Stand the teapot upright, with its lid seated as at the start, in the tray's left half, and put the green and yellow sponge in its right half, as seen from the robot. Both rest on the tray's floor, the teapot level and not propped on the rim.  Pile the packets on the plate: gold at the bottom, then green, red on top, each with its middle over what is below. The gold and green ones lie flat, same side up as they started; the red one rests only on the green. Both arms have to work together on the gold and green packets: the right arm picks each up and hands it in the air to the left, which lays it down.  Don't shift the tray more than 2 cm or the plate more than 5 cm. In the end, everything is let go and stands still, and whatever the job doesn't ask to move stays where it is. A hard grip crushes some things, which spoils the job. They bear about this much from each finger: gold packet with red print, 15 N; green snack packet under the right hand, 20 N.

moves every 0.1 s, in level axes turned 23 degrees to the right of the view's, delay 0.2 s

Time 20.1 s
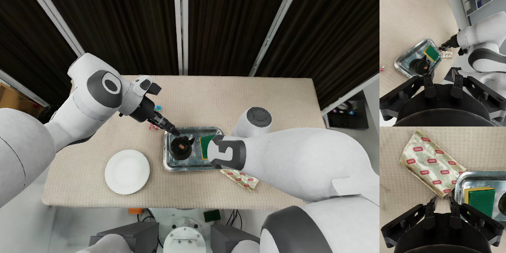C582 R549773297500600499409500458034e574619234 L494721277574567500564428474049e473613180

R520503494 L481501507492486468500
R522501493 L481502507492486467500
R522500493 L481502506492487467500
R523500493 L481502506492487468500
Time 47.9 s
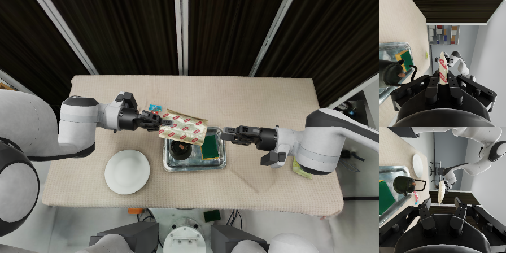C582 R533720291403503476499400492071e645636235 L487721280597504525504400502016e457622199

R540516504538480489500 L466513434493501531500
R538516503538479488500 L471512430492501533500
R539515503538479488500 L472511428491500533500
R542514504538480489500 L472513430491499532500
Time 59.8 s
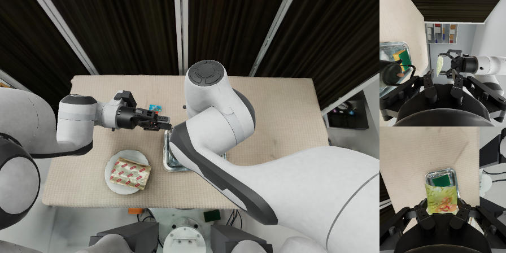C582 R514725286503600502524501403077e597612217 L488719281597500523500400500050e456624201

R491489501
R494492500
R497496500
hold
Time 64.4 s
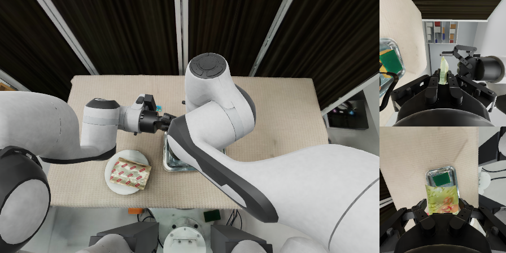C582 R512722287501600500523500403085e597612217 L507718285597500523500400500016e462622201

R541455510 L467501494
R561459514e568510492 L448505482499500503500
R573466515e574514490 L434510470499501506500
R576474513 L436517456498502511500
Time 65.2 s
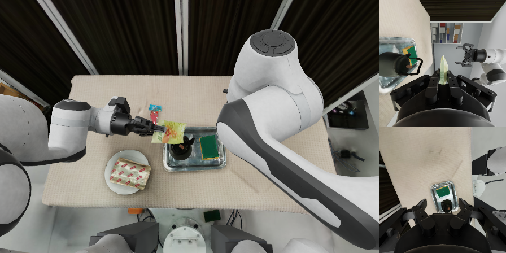C582 R537707295501600499520499402085e620616214 L483724273597509523508400504016e456621197

R519496498501496499500e520509495 L467525428499504523500
R511499497501496498500 L466524428499503523500
R508500497502496497500 L465524428499503523500
R507500498501496497500 L468532435500503521500
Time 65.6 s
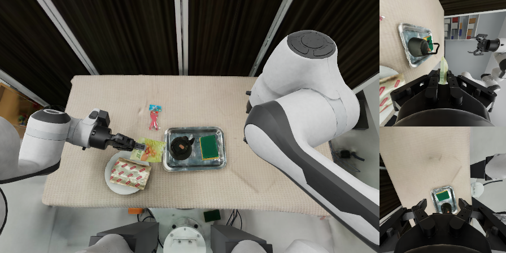C582 R546704296498600499520499402085e628618210 L472732253594528518527404508016e457618188

R507499498501496498500 L472540442500503519500
R505498498501497499500 L483543461501503513500
R504498498 L492545477502503508500
R503498498 L498533488502504504500
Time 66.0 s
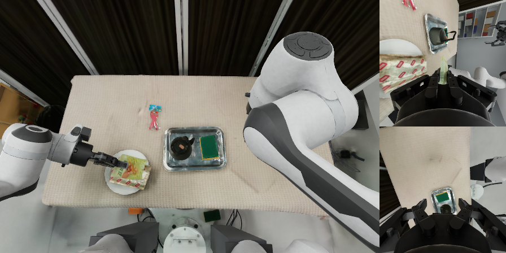C582 R547705296501600499522499402085e628619210 L462741236587546516545411511016e459615180

R501499499 L498523493501504502500
L498515497501503501500
L497510500501503502500
L496507502502503502500
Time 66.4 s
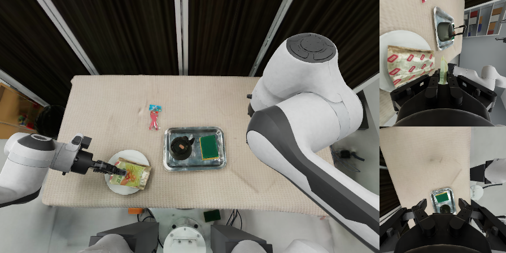C582 R548704295500600500523500403085e630619210 L462749231586549515548413510016e457616182

L495506502502503502500
L497506501501502502500
L498506500
L499504499
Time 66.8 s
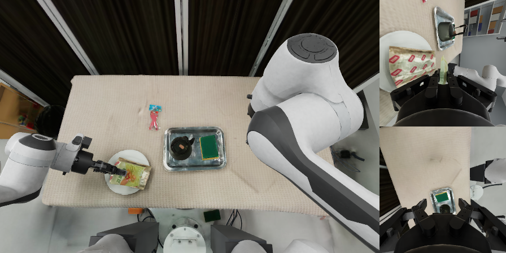C582 R548704295500600500524500403085e631620210 L461750232585550515549413509016e457616183

L499502498
hold
L499499499
L499498499
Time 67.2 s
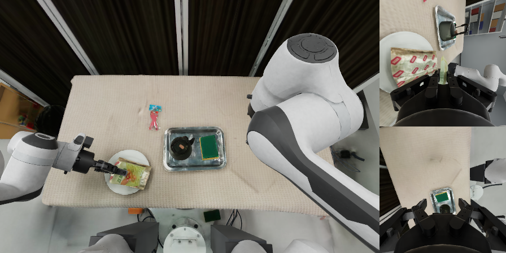C582 R548704295500600500524500403085e631620210 L461751232585551513550414508016e456617184

hold
L501498499
L501498499
L501498499
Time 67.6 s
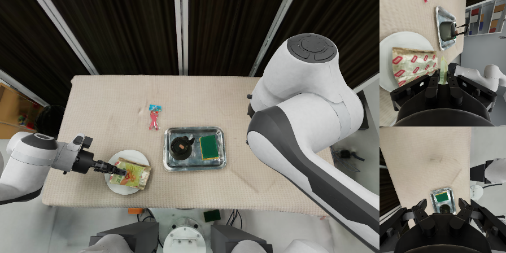C582 R548704295500600500524500403085e630620210 L461752232585551514550414509016e456617184

L501498499
L501498499
L501498499
L501498499
L501498499
L501498499
R500499502 L501498499
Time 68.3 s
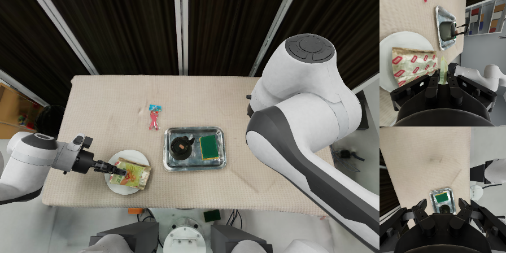C582 R548705295501600500524499403085e630619210 L461752232585551514550414509016e456617185

L499504500501503500500
L497509501501506500500
L496513502501506500500
L496517503500505499500
L497516503499503499500
L498515502499502498500
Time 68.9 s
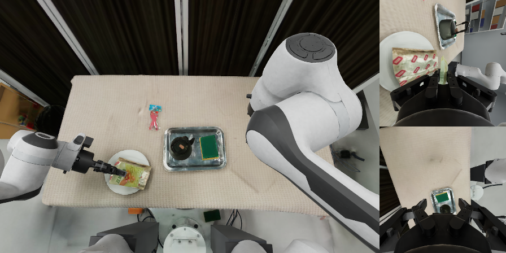C582 R548704295501600500524500403085e630619210 L460752231585551511551414506016e456617185

L499512502499502499514
L499510503500502499514
L499508503500501499512
L499508503
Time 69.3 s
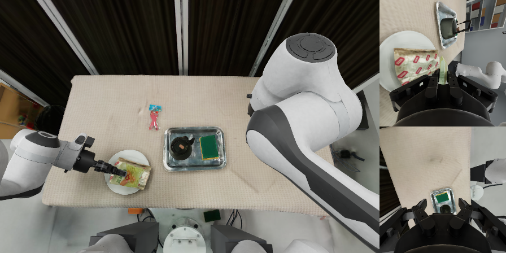C582 R548704295501600500523500403085e630619210 L460754231585551510551414506018e454618187

L499507502
L499506502
L499504502
L499502502
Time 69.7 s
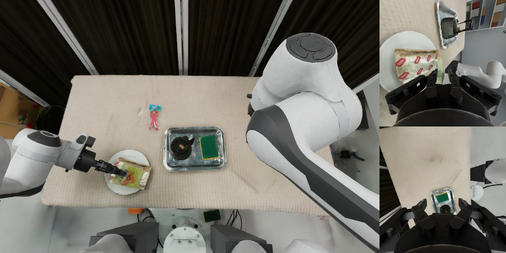C582 R548704296501600500523500403085e630619210 L460755231586551509550414505030e453619189

hold
L500498501
L492501500
L484506499
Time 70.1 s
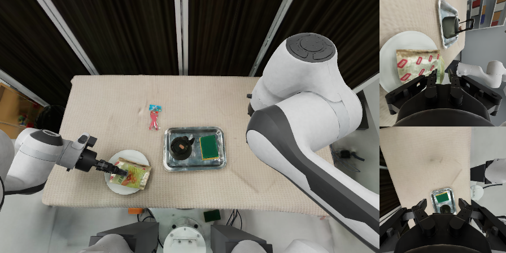C582 R548704296501600500523500403085e630619210 L460757232586550508550414505030e452620191

L476510499
L472515497
L470517495
L470518493
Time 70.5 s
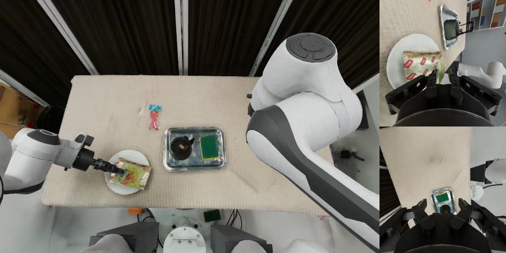C582 R548704296501600500523500403085e630619210 L457757232586551509550414505030e451621191

L468510493
L465502493
L462483492
L461468492
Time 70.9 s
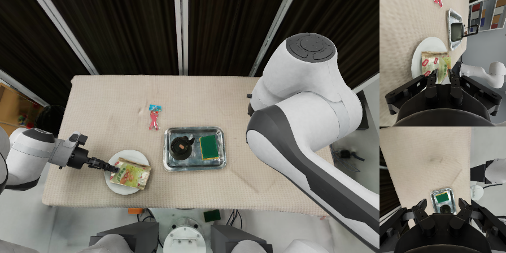C582 R548704296501600500523500403085e630619210 L449762232585551511551414505030e445625195

L473461512497499507540
L485460533494497515540
L507469557492495523540
L523479573491494530533
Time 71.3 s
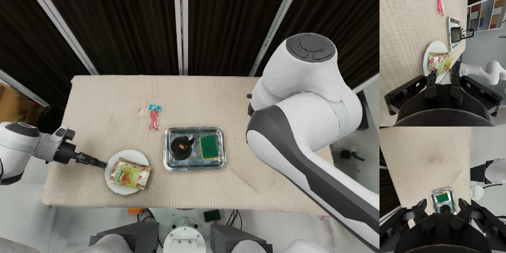C582 R548704296501600500523500403085e630619210 L438758231586550511550414504032e442626195

L535488581491492532521
L542493582492490532510
L540497579493489531500
L535499577493488531500
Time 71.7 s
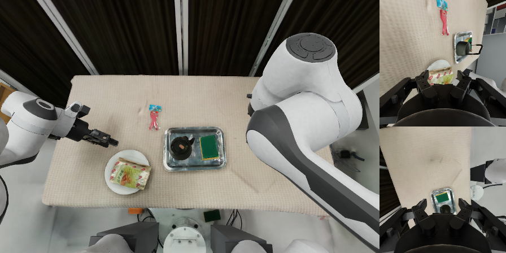C582 R548704296501600500523500403085e630619210 L438753252570571508570430513077e454620191

L529500575493488531500
L524500577493489531500
L515514574493489531500
L508530571493489531500
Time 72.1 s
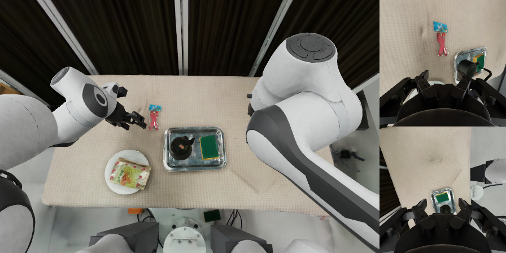C582 R548704296501600500523500403085e630619210 L452753279538592506589462526078e466618194

L498542554494490526500
L490548539496491521500
L486535523498494514500
L485518513500496508500
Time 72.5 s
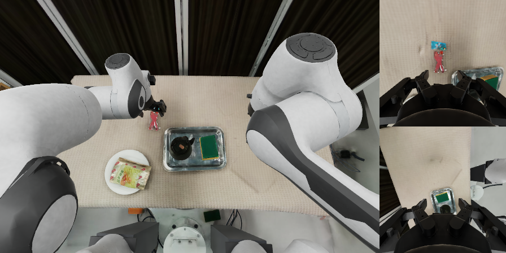C582 R548704296501600500523500403085e630619210 L458759297509600501593491535078e471624206

L488501508501497505500
L490491506502497503500
L493488505502498503500
L496489503502498503500
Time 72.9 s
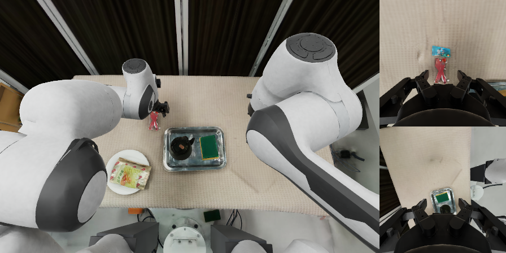C582 R548704296501600500523500403085e630619210 L456769301503600499593498538078e472630215

L498491501501498502500
L500493499
L501496498
L501498496
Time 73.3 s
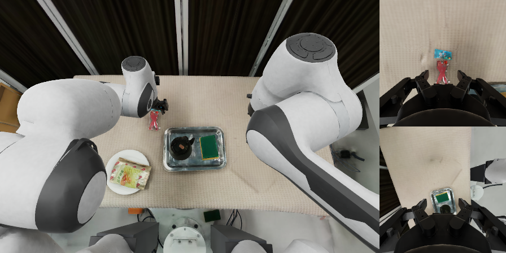C582 R548704296501600500523500403085e630619210 L454767303500600500592500539078e472630214

L500500495
L500501495
L500501496
hold
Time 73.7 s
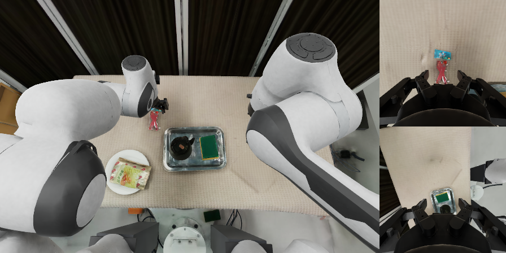C582 R548704296501600500523500403085e630619210 L454766303500600500592500540078e473629214

hold
hold
hold
hold
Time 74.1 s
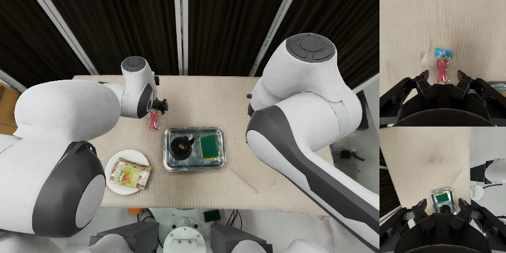C582 R548705295501600500523500403085e630619210 L454766302500600500592500540078e473629213

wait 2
L500509502
L500518502
L500525503
L500531505
L500534506
L501534507
L501527508
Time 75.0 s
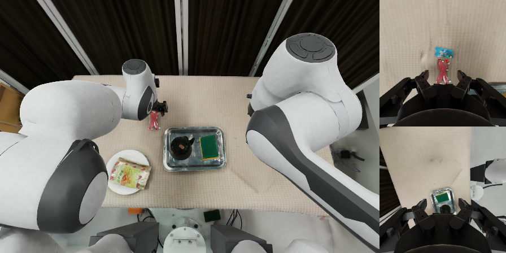C582 R548705295501600500523500403085e630619210 L454769301500600500592501540078e473630215

L501519509
L501512510
L501508511
L501506512
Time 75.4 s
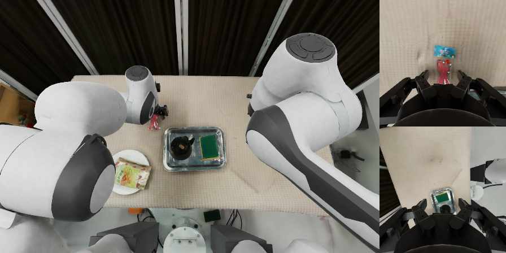C582 R548705295501600500523500403085e630619210 L454775300499600499592501540078e473633218

L501507510
L501507507
L500506504
L500503501
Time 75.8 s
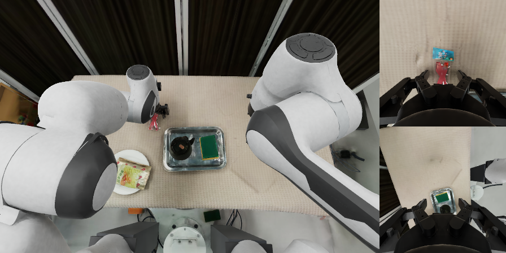C582 R548705295501600500523500403085e630619210 L454776302499600500592501540078e473634219

hold
L500498499
L500497499
L501497499
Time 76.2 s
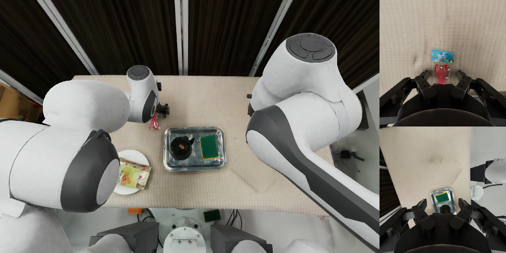C582 R548705295501600500523500403085e630619210 L454778303500600500592500540078e472635221

L501497498
L501497498
L501497498
L500497498
L500497498
L500497498500500500466
L500498498500500500466
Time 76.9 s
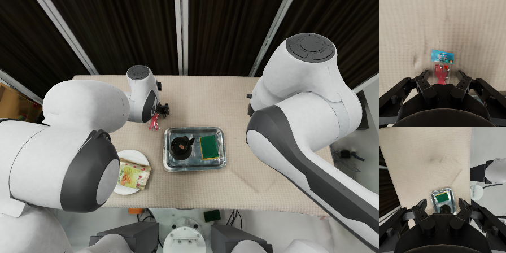C582 R548705295501600500523500403085e630619210 L454778303500600500592500540078e472635221

L500499497500500500469
L500500497500500500484
L503502497499500500495
L503503498500500500495
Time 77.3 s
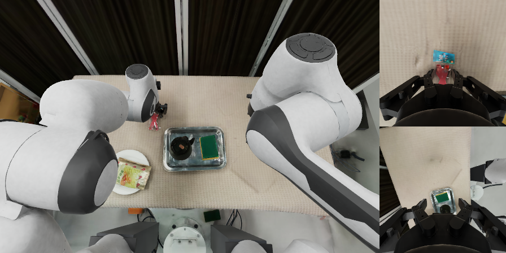C582 R548705295501600500523500403085e630619210 L454776303500600501592500540049e472635220

L502502498500500501495
L502502498
L502502498
L502502498
L502502499
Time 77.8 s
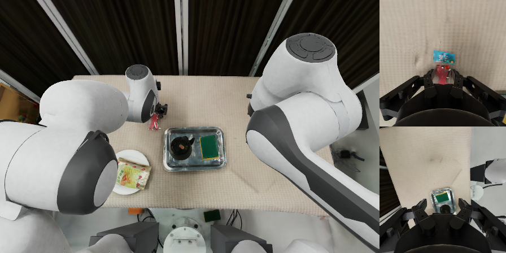C582 R548705295501600500523500403085e630619210 L454777303500600501592500540049e472635220

L502486498
L501470498
L498450494499504500490
L493433491500508499490
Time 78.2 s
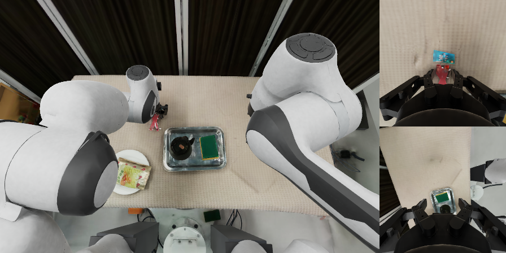C582 R548705295501600500523500403085e630619210 L455777303500600501592500539049e472634220

L487435481501519499490
L482444472502529498490
L479461463502535498490
L478474460502538497490
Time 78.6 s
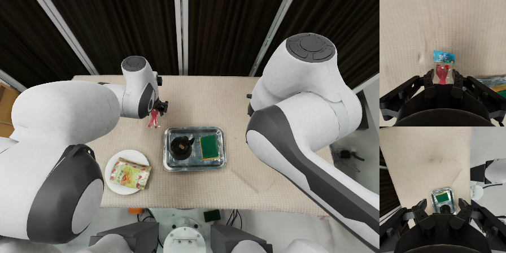C582 R548705295501600500523500403085e630619210 L457762301502600501596498528049e473627211

L480483461502539497490
L483487463502539496490
L486487466502538496490
L487486467503538495490
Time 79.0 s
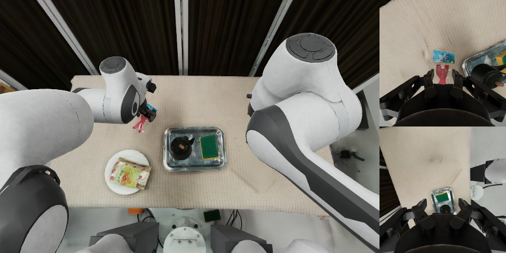C582 R548705295501600500523500403085e630619210 L452756289505600501599495489049e471620200

L487485467503538495490
L486484467503538495490
L486484467503538495490
L486484467503538495490
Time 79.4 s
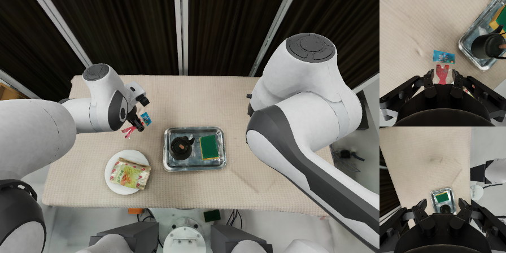C582 R548705295501600500523500403085e630619210 L449755280510600500589492455049e469618194

L487484468503538495490
L486484468503538495490
L486484468503538495490
L485484468503537495490
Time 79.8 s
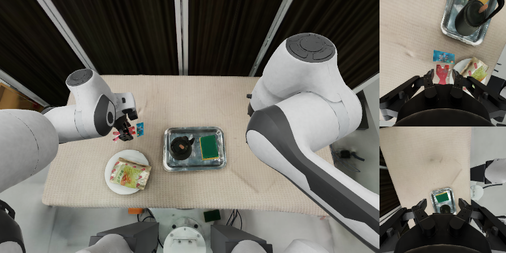C582 R548705295501600500523500403085e630619210 L446753270514599497564489424049e469615187

L486485473503531496490
L486486477503526497490
L488488486502517499490
L490489492501509500490
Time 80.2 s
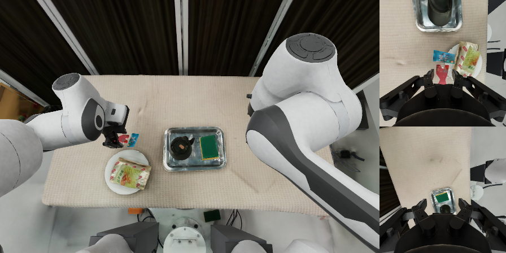C582 R548705295501600500523500403085e630619210 L444752260517598493530488405049e469614182

L491490497501504501490
L490491499
L490491499
L490492499
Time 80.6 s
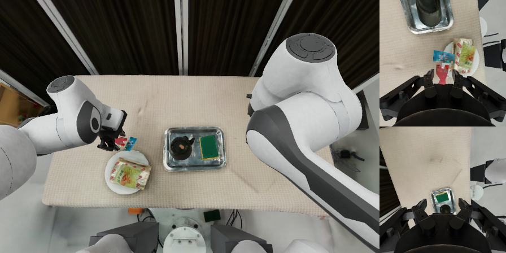C582 R548705295501600500523500403085e630619210 L443751257518598493517490402049e470613179

L490492499
L492494499
L495496500
L498498501
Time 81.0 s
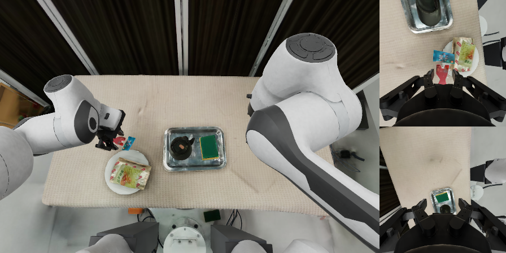C582 R548705295501600500523500403085e630619210 L442750256518598493516490402049e470613178

L500500502
L500501502
L500502502
L500502502
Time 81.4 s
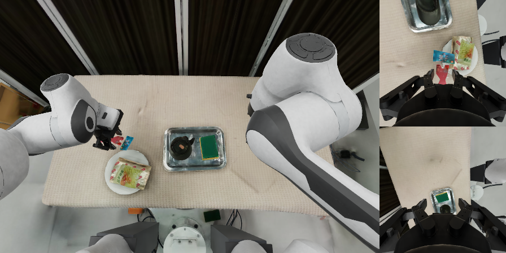C582 R548705295501600500523500403085e630619210 L441748256517598493516491402049e470612176

L501502502
L501502502
L501502502
L501502502
L501503501
L510504492499501500490
L519505482
L532506468501502500490
L542505456
L547501451504502501490
L549497449506501501490
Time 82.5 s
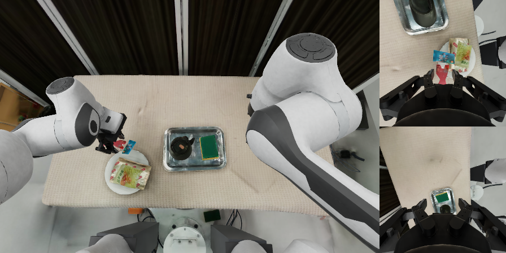C582 R548705295501600500523500403085e630619210 L445750252518598490513488402049e471612175

L543499456507500501490
L537503463507498501490
L528512474506497500490
L521521483505497500490
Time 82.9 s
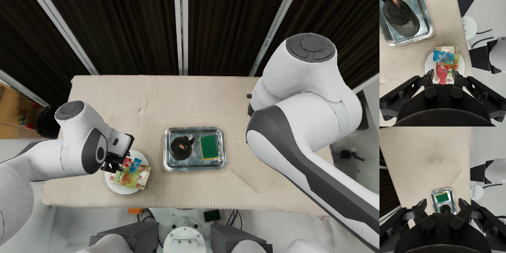C582 R548705295501600500523500403085e630619210 L457752240516598490508488401049e476611165

L514524491504496499490
L511524495503497499490
L508523497502497499490
L506523498
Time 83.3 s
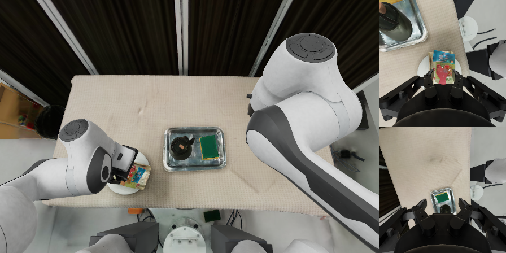C582 R548705295501600500523500403085e630619210 L463757234516598493509491401049e477611161

L504518499
L503512499
L502507499502499499515
L502504500502499499515
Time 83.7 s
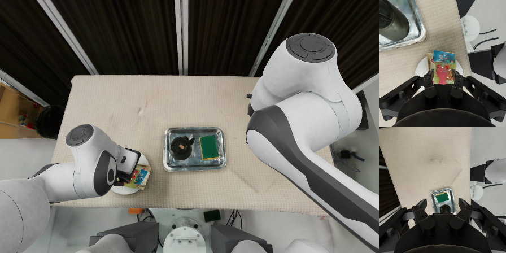C582 R548705295501600500523500403085e630619210 L464761234516598493510491401049e476611166

L502502501503498499515
L502502501503498499505
L502503500
L501503497
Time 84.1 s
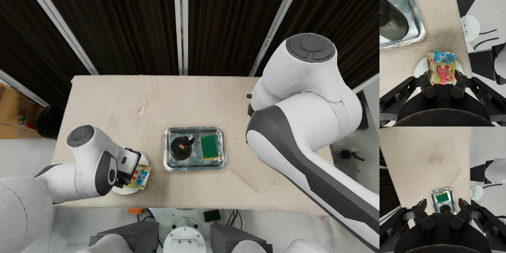C582 R548705295501600500523500403085e630619210 L464762234516598494510492401064e476611168

L500502497
L500501498
hold
hold
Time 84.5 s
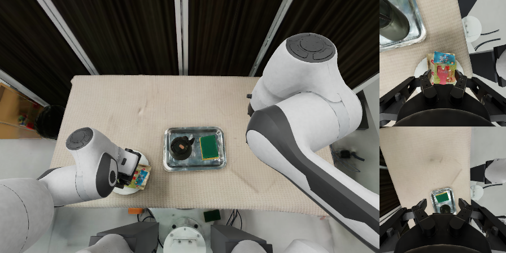C582 R548705295501600500523500403085e630619210 L465763234517598495511493401064e476611168

hold
L497489501
L495479502
L483473504
L470467506
L451464508
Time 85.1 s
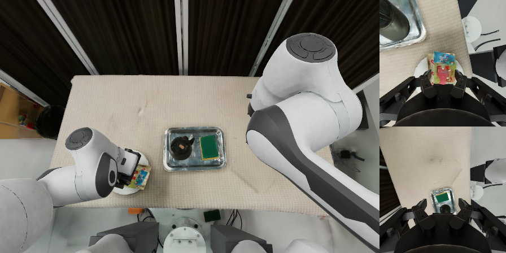C582 R548704295501600500523500403085e630619210 L464762234517598495511493401064e475611167

L437464509
L430465509
L429467508
L439473506497501502500
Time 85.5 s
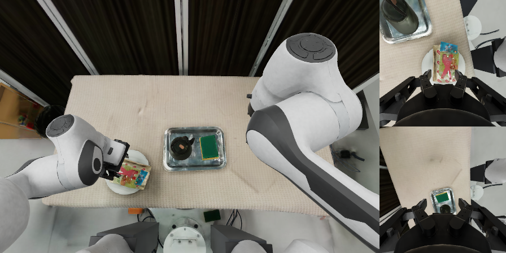C582 R548704295501600500523500403085e630619210 L453754238518598497512495401064e475611163

L449478504497501502500
L467488501496502502500
L480495499495502501500
L488499496495502501500
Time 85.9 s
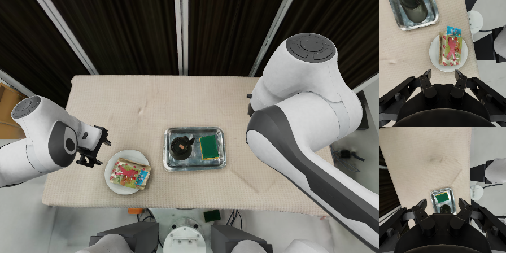C582 R548704295501600500523500403085e630619210 L437747241518598499512497401064e474611162

L491499495495502501500
L492498495496502502500
L492497495496501502500
L492497496497500502500
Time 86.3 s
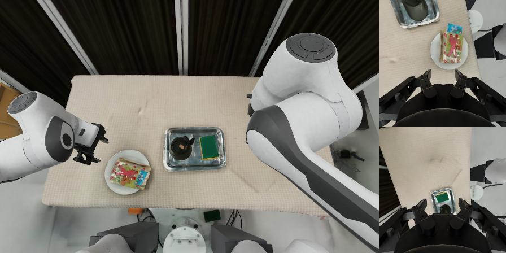C582 R548704295501600500523500403085e630619210 L434746241518598498511496401064e473611164

L494497497
L497499498
hold
L502501501
